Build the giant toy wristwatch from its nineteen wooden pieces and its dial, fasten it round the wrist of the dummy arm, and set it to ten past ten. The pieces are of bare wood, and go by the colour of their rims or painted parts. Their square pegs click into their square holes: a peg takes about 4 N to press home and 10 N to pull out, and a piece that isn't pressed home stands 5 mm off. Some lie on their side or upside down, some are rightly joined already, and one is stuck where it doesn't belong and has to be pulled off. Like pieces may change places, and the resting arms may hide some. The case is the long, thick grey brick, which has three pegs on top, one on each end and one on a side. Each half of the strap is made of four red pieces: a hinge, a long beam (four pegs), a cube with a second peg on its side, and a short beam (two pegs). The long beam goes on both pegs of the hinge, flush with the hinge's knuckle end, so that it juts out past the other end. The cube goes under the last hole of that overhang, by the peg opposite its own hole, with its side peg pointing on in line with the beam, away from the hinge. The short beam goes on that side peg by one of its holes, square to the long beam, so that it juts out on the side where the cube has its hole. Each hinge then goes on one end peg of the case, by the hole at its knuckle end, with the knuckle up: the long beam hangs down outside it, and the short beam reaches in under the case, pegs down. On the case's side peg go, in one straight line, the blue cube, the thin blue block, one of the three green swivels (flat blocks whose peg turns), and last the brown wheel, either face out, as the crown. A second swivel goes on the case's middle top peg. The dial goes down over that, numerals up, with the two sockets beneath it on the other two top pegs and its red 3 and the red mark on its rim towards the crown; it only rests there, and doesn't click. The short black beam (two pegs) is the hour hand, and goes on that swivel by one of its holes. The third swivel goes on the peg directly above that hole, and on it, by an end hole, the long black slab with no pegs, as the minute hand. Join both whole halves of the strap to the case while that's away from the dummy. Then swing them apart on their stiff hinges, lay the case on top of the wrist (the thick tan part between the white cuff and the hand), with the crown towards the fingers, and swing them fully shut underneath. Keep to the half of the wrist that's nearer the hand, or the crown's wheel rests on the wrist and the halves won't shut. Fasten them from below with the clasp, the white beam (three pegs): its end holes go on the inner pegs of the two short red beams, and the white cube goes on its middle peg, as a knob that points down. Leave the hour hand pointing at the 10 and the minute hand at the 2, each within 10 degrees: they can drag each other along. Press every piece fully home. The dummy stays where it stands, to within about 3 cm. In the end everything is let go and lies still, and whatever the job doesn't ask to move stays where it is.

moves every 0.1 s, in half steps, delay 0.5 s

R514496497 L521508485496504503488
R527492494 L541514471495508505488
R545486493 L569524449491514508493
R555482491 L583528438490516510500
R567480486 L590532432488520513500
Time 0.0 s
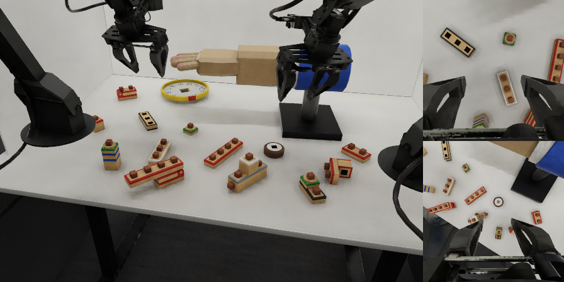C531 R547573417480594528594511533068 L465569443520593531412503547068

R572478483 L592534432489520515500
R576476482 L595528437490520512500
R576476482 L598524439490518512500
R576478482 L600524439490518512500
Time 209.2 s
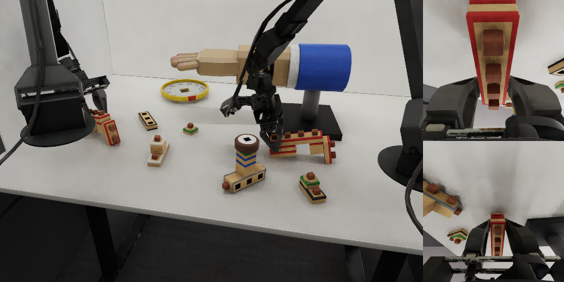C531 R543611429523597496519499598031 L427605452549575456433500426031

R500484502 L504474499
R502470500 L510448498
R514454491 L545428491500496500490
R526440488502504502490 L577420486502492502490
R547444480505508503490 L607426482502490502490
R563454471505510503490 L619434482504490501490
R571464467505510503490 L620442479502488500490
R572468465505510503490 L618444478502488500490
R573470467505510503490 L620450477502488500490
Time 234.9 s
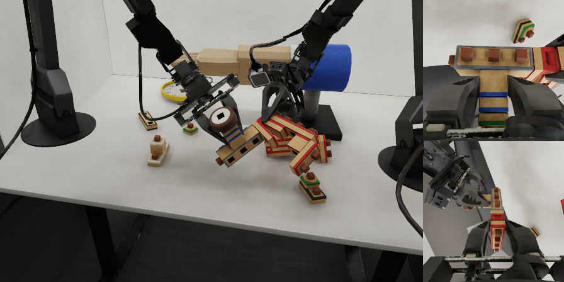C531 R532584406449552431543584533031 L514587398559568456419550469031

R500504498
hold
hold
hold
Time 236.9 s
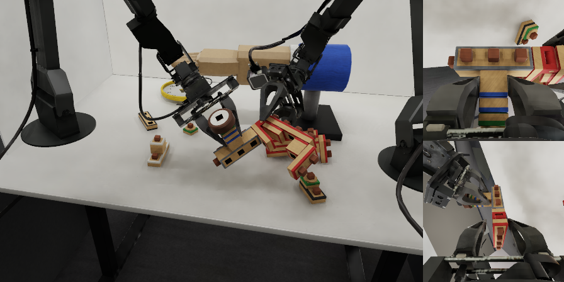C531 R532584405450551430542585532052 L513588398557569455418549469031

R508494511 L491508486
R509494513 L491510487
R509494514 L491510486
R508494511 L494508491
R508496511 L492508491
R508496511 L492508489
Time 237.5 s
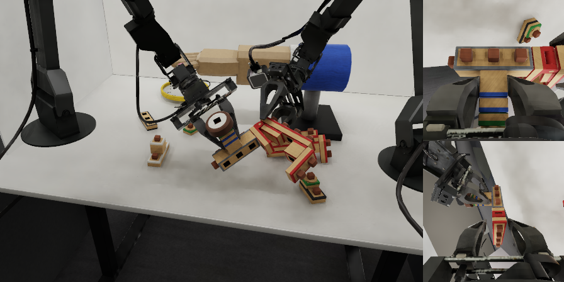C531 R532584406450551430542585532052 L512589396558568455418549470031

R510496510 L491510487
R511494512 L491510487
R508496509 L494508491
R506498507 L495506495
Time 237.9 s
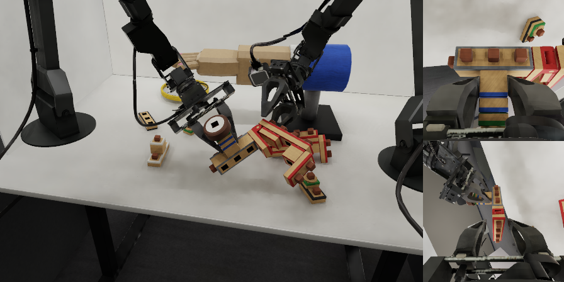C531 R533583407450551430541585532052 L511590395558568456418549470031

R505500505 L497504496
R505500505 L497504496
R505500505 L497504496
R503500504 L497504495
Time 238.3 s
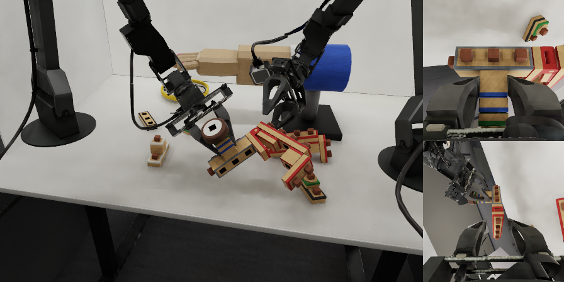C531 R534582408450551430541585532052 L510591393558568456419549470031

L497504496
hold
hold
hold
hold
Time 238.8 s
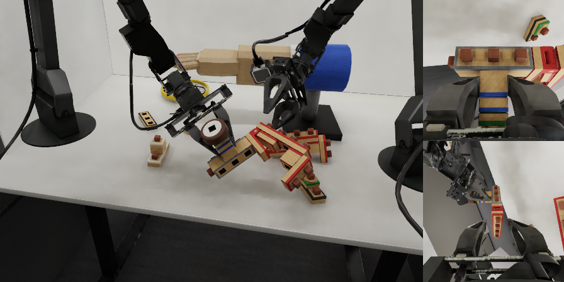C531 R534582409450551430542585532052 L510591393558569456418549470031

L476512493498502502490
L454524485499506504490
L440514486498524519490
L436498489496542531490
L444480495504556538490
L454468503514562538490
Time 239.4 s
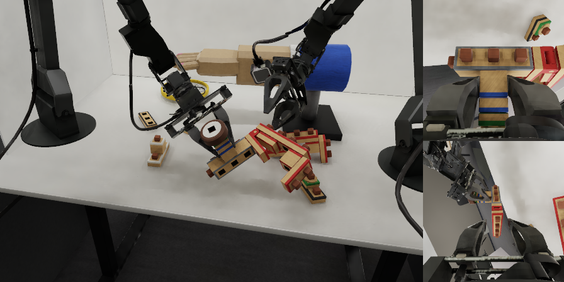C531 R534582409450551430542585532052 L508592392557569455418549470031

L460464506526564536490
L463464508534562534490
L466464513540562524490
L470462514544564515490
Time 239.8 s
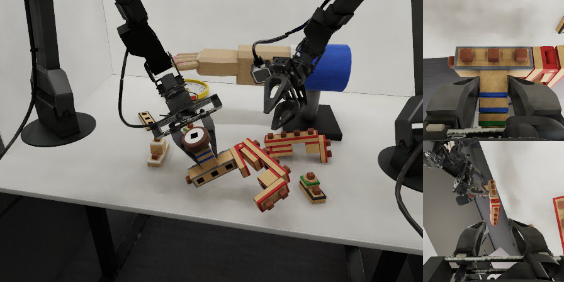C531 R534582409450551430542585532052 L497593389535575444407533486031

L479464517543564501490
L487466517541564492490
L498470521537564482490
L504474522532566477490
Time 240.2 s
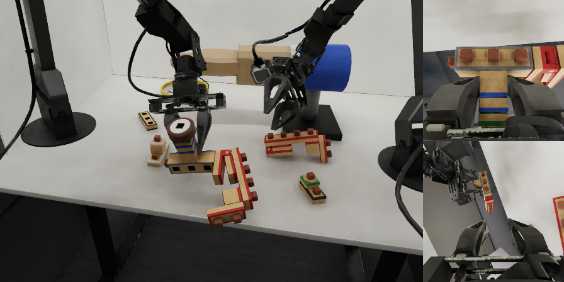C531 R534582409450551430542585532052 L489588388496587450404511526031

L508478521527566474490
L510480520525564470490
L512480520522564467490
L512480520519564465490
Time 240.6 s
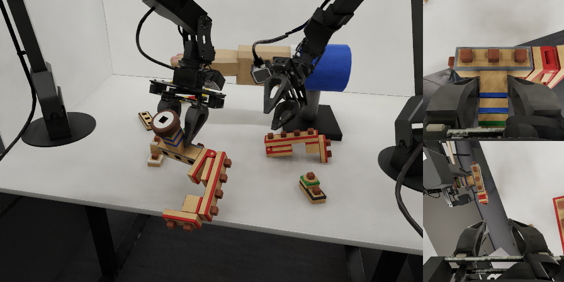C531 R534582409450551430542585532052 L485583389483596477423502563031

L514482518515564464490
L516480517513562463490
R504510499504492491500 L518482519509558463490
R507518496507484484500 L519484521505554464490
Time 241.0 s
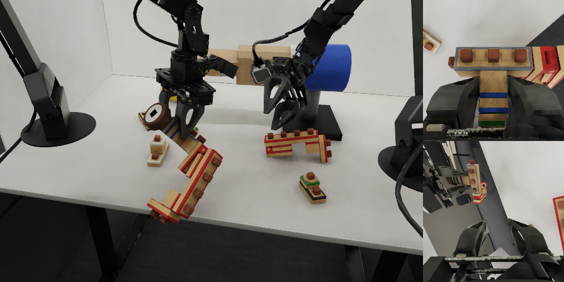C531 R534582409450551430542585532052 L486580391494600495455502589031

R512532498516470470500 L523486522499550467490
R511544496521460461500 L527488521496544468490
R513546505530452455500 L533492520494542471490
R515546513533450452500 L537494519492540473490
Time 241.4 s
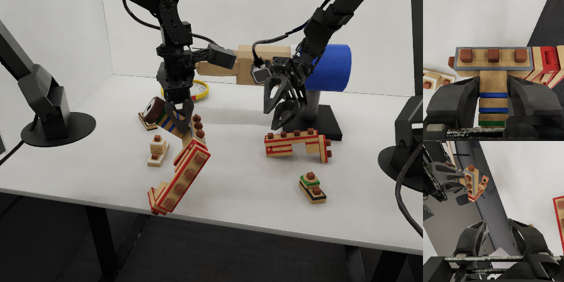C531 R535582409451552430543584533052 L487577393515599500497500600031

R514540530538450455500 L541496520488542474490
R512534538540450457500 L546494525484542473490
R503524553545450460500 L555492529482546471490
R494516560548450464500 L557492531478550472490
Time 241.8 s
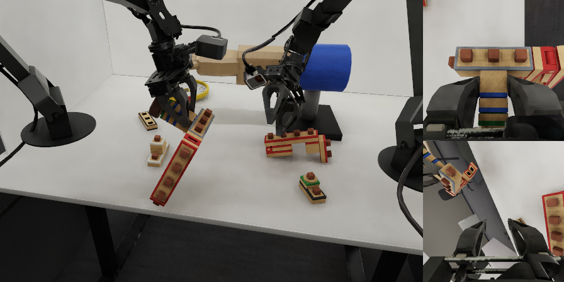C531 R537589409477567430551570550052 L491576396531595491532499595031

R482508569552450467500 L559492529474554475490
R474504573553450469500 L557492529472556475490
R480498553537466480500 L539492523482534483490
R487498527517482492500 L522494516490510492490
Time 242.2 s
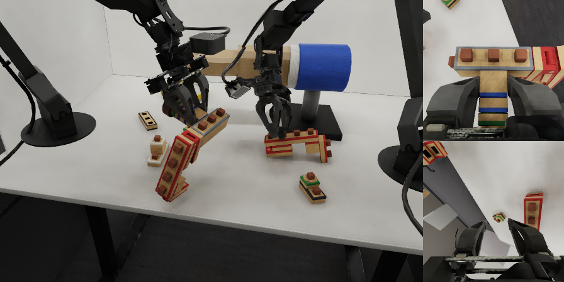C531 R540595415516583446547542578052 L496576398539588472560499580031

R498498511505494497500 L510494510
R502496508 L508494511
R501498506 L507492513
R501498504 L507494513
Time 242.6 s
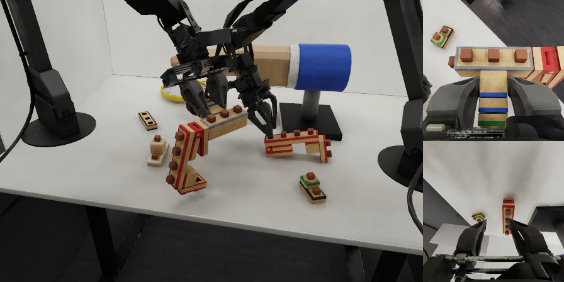C531 R536597425542588478527511596052 L504576401536577447583499555031

R499496504 L506496509
R499498504 L503498505
hold
hold
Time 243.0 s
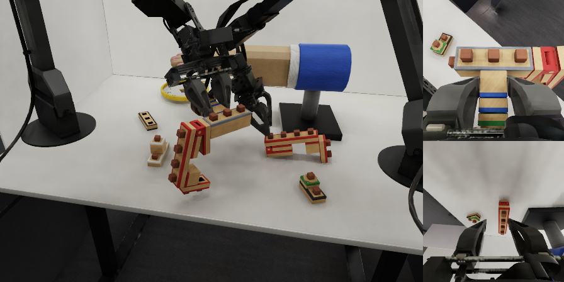C531 R536597426543588480525509596052 L505576401537576446584499555031

hold
hold
R495510515512494498500
R488522531521488494500
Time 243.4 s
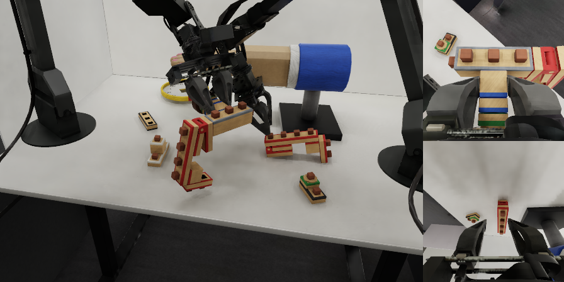C531 R536597427543588481525509597052 L506576402538575446583498556031

R488520523515488495500
R489512508505492497500
R496504499
R495504497
R495502497
R495502497
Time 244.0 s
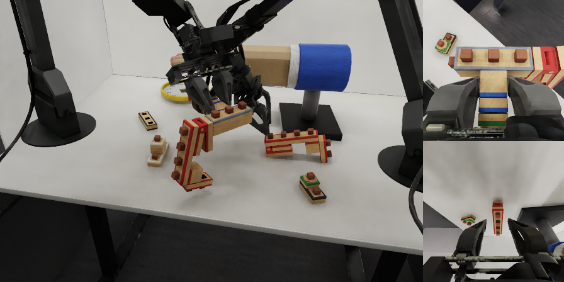C531 R536599431546588490521500598052 L506576402538575446583498556031

R497502496
R497502496
R497500496
R497502496
R497500496
R497502496
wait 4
L491498496
L482498490
L465496481
R504500501 L452494477
R509498506 L461496481
R511498506 L465498479
R509498504 L465498477
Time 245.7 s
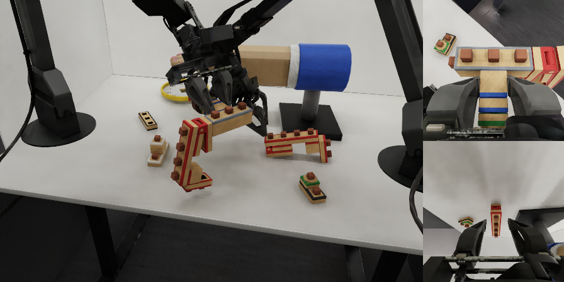C531 R534599430546588491519500598052 L505576401538575446583499556031

R507498505 L465498477
R507500503 L469498478
L476500482
L479502486
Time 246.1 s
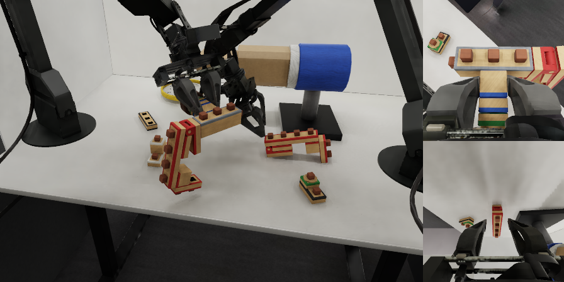C531 R534599430546588492518500598052 L499575399539575447582498557031

L481502486
L483500487
L483500485
L481500486
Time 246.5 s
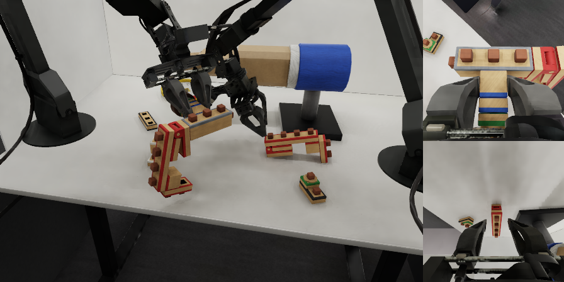C531 R535599431546588491520500598052 L494574396539575447582497557031

L483502487
L487502488
L492504491
L494502493
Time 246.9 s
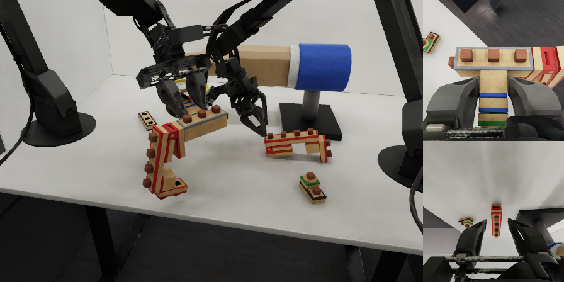C531 R535599431546588491520500598052 L492574395539575447582497557031

L494504493
L494504493
L497502495
L497502496
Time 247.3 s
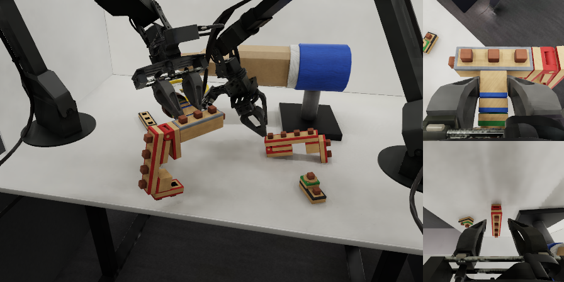C531 R535599431546588491520500598052 L491574394539576447582497557031

hold
hold
hold
R509520496500500500460
R519534494500498498460
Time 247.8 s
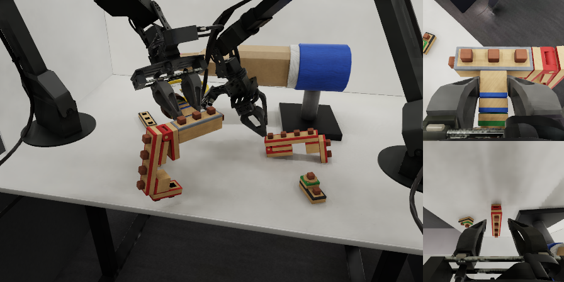C531 R535599431546588491520500598052 L490574394538575447583498556031

R523542493500498498461
R519532492500500498480
R515528493
R515528493
R517532492
R518536490
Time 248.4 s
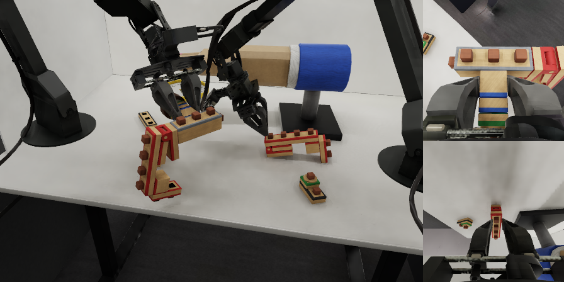C531 R537603430546588492518499598004 L490574393538575446583498556031

R518534490
R520536490495502497500
R522540489493502497500
R524544487493502497500
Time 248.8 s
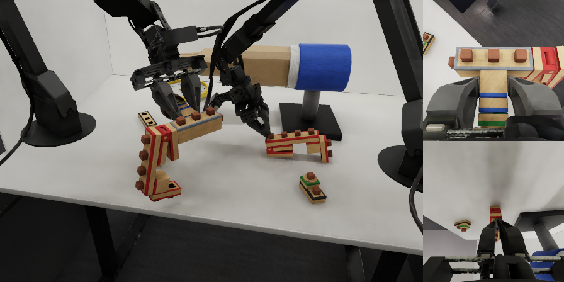C531 R537605431546588494518497598000 L490574393538575446583498556031

R524546487493502497500
R524544487493502497500
R524546487493502497500
R525546485493504497500
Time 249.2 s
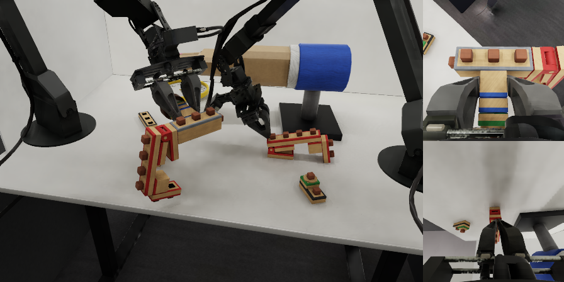C531 R537605431546589495518497598000 L490574393538575446583498556031

R525546485493504497500
R525546485491504498500
R525546485491504498500
R525546485491504498500
R525544485491504498500
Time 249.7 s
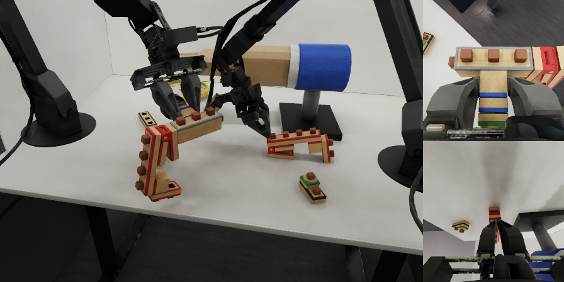C531 R537605431546589496516496599000 L490574393538575446583498556031

R525544485491504498500
R525544485491504498500
R525544485491504498500
R525544485491506498500
R525546485491504498500
R525544485491504498500
R525546485491504498500
R525546485491506498500
R525546485491504498500
R525546485491504498500
R525544485491504498500
R518532486491504498500
R512518489491504498500
R507504493491504498500
R501492496493504497500
R498486498493504497500
R490480502
R487482505498500500540
R487486505500500500540
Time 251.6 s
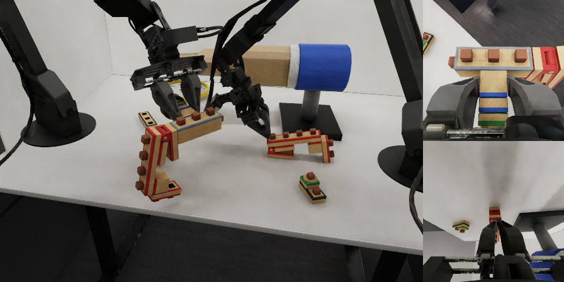C531 R537605431546589495517497599000 L490574393538575446583498556031

R489492504500498502540
R491494504500498502523
R492498502500498502510
R490496502
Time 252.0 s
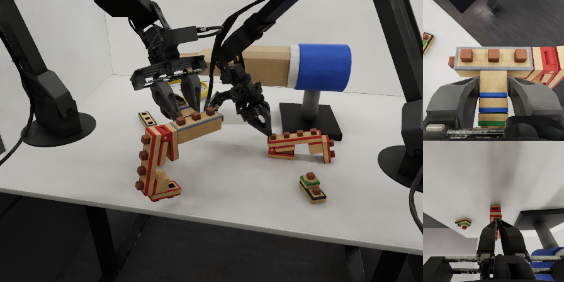C531 R538602431548587491519500598009 L490574393538575446583498556031

R492496502
R492496502
R492498502
R494498501
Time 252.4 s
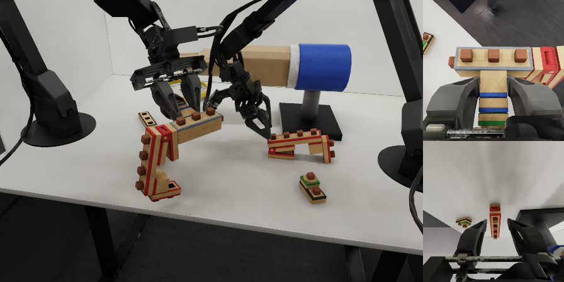C531 R537602431548587491519500598051 L490574393538575446583498556031

R496498499
hold
hold
hold
hold
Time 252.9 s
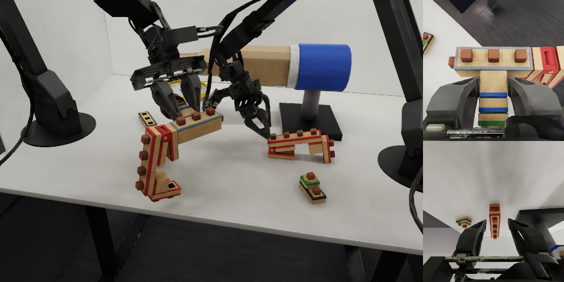C531 R537601431547588491519500598052 L490574393538575446583498556031

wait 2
R505502493
R508504488
R518520488
R522532487
R523532491
R523532493
R525530493
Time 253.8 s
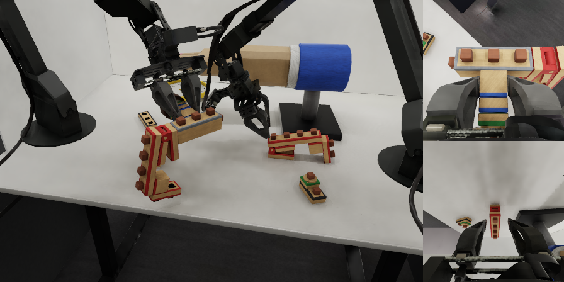C531 R537601431547588492518500598052 L490574393538575446583498556031

R527532490
R527530490497502495500
R525530491
R525528491497504496500
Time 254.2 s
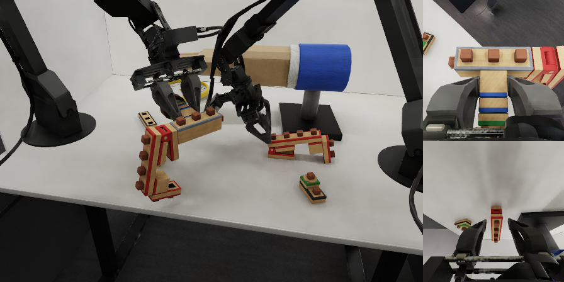C531 R538605430546589493517499599052 L490574393538575446583498556031

R525526491497504496500
R525526491497504496500
R523524491497504495500
R521520492497504495500
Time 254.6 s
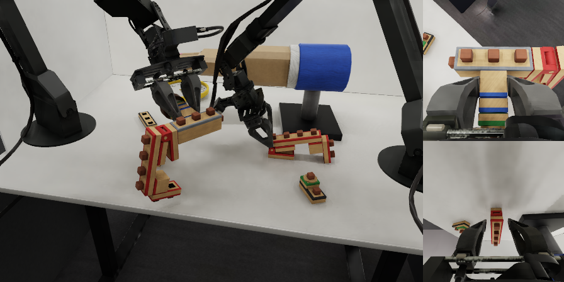C531 R539607430546589494516499599052 L490574393538575446583498556031

R519518492497504496500
R518516490495504497500
R518514490495504497500
R519514492497504495500
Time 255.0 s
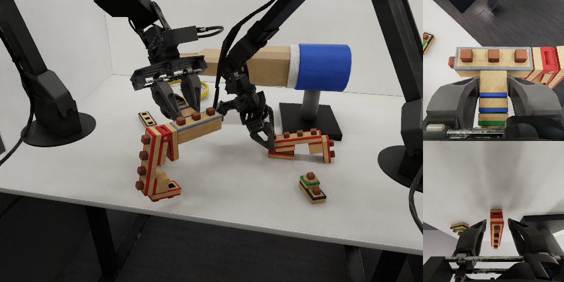C531 R540609430546589494516498599052 L490574393538575446583498556031

R515512493
R507506494498502498460
R504502497498502500460
R502502500500500500460
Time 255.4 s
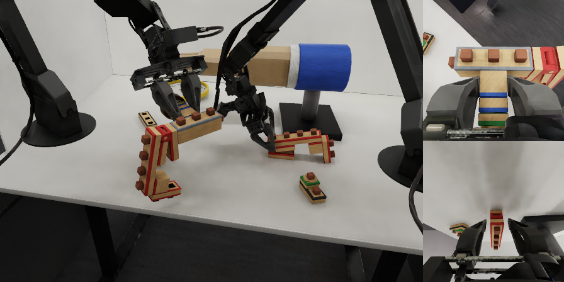C531 R541610429546589494516498599052 L490574393538575446583498556031

R500502500500500500469
R500502500500500500469
R500502498500500500469
hold
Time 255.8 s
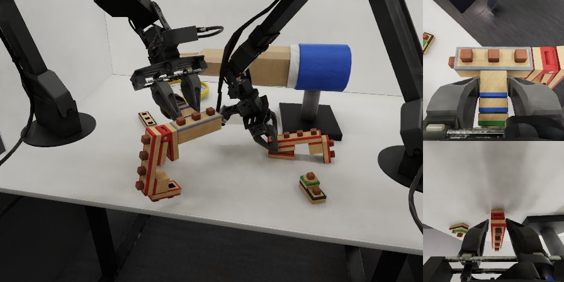C531 R542611429547588492518499598031 L490574393538575446583498556031

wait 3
R500474500500500502490
R498448498499498504490
R495428495500496520490
R490418492501494535490
R488422490501492543490
R486432491501492545490
R485440489501492545490
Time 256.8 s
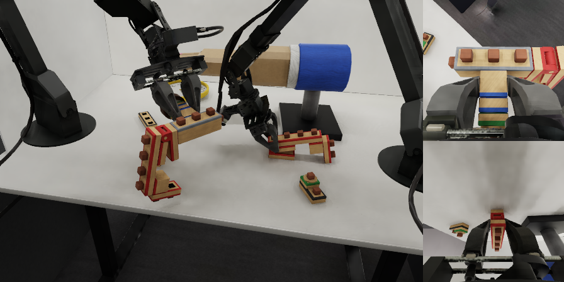C531 R543610428547588491517500598031 L490574393538575446583498556031

R485442487501494545490
R485444487499494545490
R485446487499494545490
R485450487499494545490
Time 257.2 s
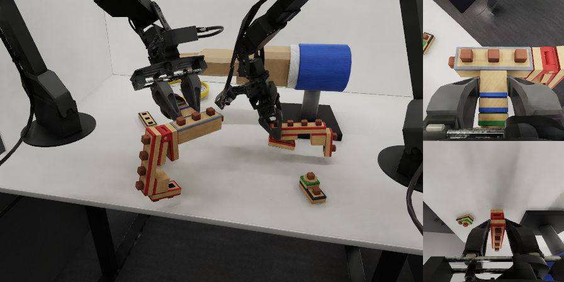C531 R542599425528596491512506599031 L490574393538575446583498556031

R487456484499494545490
R485460485499494545490
R485462485499494545490
R485464485499494545490 L502496502502502500490
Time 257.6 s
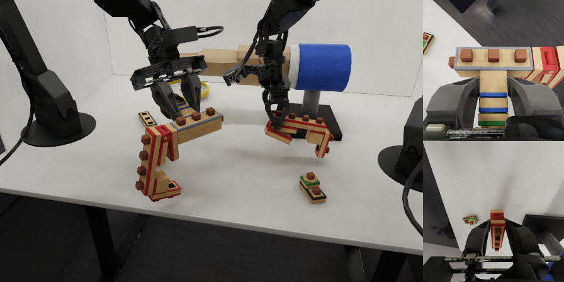C531 R540591422503599490504510599031 L490574393538575446583498556031

R485464485499494545490 L502494502500504500490
R485464485499494545490 L507486507500506500490
R485462485497494546490 L511480512502508500490
R484464483497494546490 L516476517502508498490
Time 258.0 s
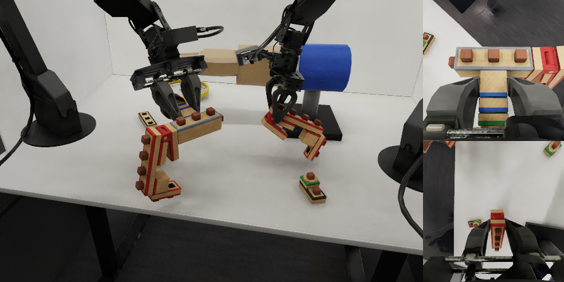C531 R538585419475596487495512599031 L490574393538575446583498556031

R485464485497494546490 L516476517500510498490
R485468485498494547490 L519478521500512498490
R484472483496492548490 L521480524500514498490
R487478484495494546490 L523490524500514498490
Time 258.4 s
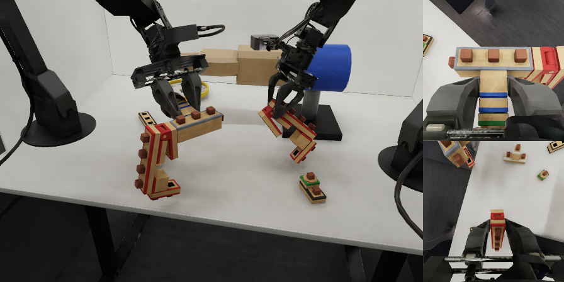C531 R536581416454588484487511599031 L490573394536575445585499553031

R486484482493492544490 L523498524502516498490
R486488480493492546490 L523508524501516496490
R486488480493492546490 L523514524501514496490
R484488483493494544490 L519518521501512496490
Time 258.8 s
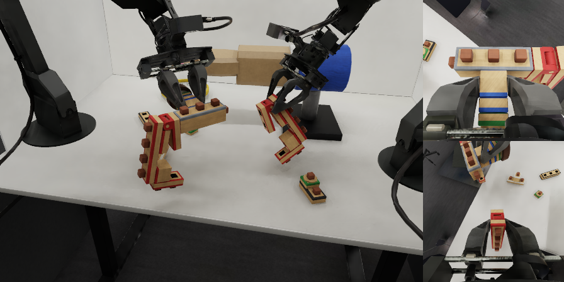C531 R535577413434572480479507598031 L493570397533574442588499548031

R484488483492494542490 L516518519502510498490
R476488481496494538490 L516516517502508498490
R467488480496496531490 L513514516502506498490
R475492487496498521490 L510506510502506498490
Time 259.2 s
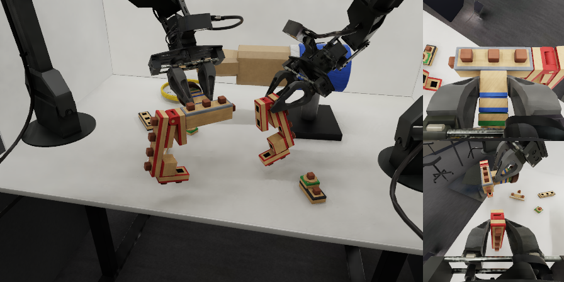C531 R533575409419553474472503596031 L497571400528574438592498539031

R484494491496498511490 L506500507
R491494496497498507490 L506496507
R493494497 L503496505
R493494497 L503494504
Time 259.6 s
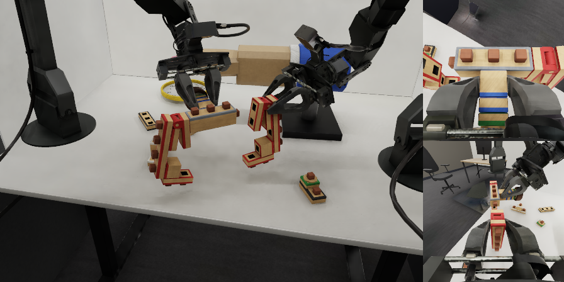C531 R530574406411534471469499595031 L499575402525573436594498535031

R491494498 L503494504
R495496497 L503494504
R496496499 L502496502
hold
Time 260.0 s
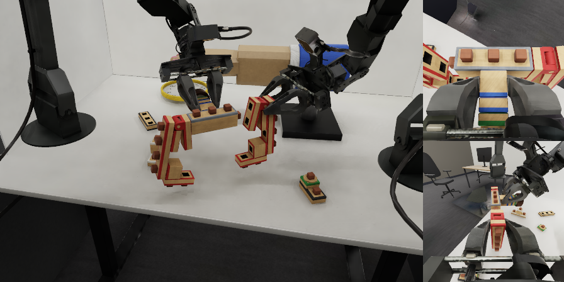C531 R529574406409530470469499595031 L499576403524573436594499534031

hold
hold
hold
hold
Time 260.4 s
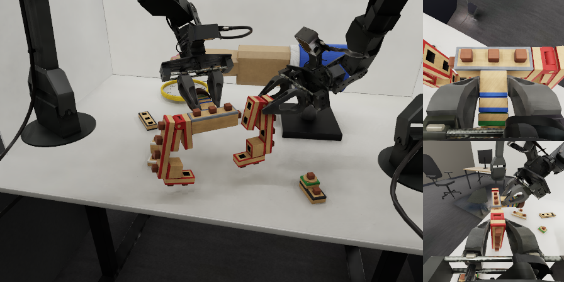C531 R528573405409529470468499595031 L499576403524573436594498534031

hold
hold
hold
R496500499504502501490
R489500498507502505490
